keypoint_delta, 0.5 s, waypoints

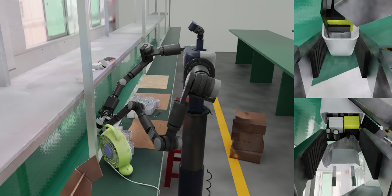R -307 785 1673, -39 64 -66, 87 3 -49, 41. L -300 845 1654, -61 71 35, 50 0 87, 30. Camera 874, 0 34 94, 100 0 0

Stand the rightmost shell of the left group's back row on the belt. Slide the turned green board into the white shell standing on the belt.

R500509501511500494488500506 L500500500497500496502500504
